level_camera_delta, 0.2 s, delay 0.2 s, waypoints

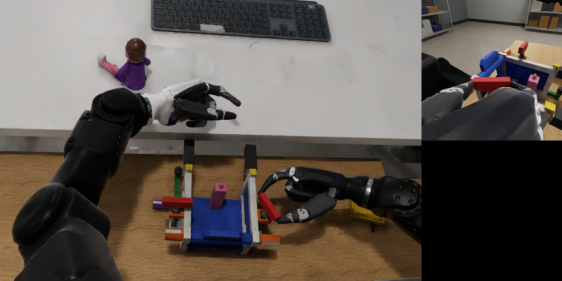R 210 705 374, -84 25 -49, -51 0 86, 50, tips -22 82 169, -24 148 176, -27 102 120, -46 104 116, -64 103 111. L 133 621 513, 97 -1 -26, 25 30 92, 35, tips -6 88 165, -5 143 176, 7 99 121, 26 105 118, 44 109 116. Camera 713, 12 81 58, 99 -14 0

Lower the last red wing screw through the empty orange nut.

R500500500499501499506t500500500 L499499499500500501506t500501500i500499500m500500500l500500500
